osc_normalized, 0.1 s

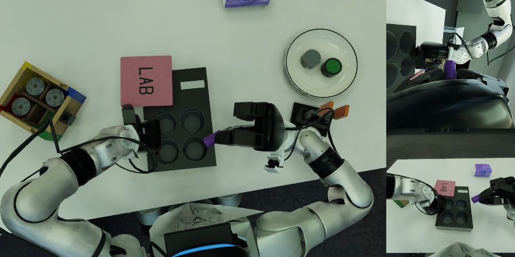R 203 -66 208, 2 98 -21, -14 21 97, 17, tips -28 74 127, -27 99 122, -56 44 53. L 302 114 70, 90 12 -42, -42 -6 -91, 35, tips 25 61 122, 30 108 124, 53 41 49. Camera 154 -9 780, 12 -2 -99, -16 -99 0

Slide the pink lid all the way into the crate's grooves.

[0.000, 0.000, 0.000, 0.000, 0.000, 0.000, 0.92, 0.000, 0.000, 0.000, 0.000, 0.000, 0.000, 0.000, 0.000, 0.000, 0.005, 0.000, -0.002, -0.002, -0.003, 0.004, 0.12, 0.000, 0.000, 0.000, 0.000, 0.000, 0.000, 0.000, 0.000, 0.000]
